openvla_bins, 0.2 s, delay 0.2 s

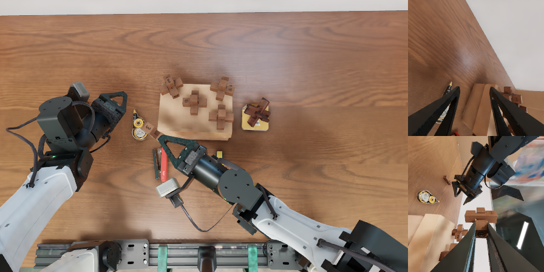R -84 11 513, -82 -56 15, -3 -22 -98, 17. L -223 -90 627, 28 -63 72, 59 -48 -65, 52. Camera 705, -1 -25 -97

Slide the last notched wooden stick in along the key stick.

130 131 134 133 122 110 0 113 132 133 112 109 139 145
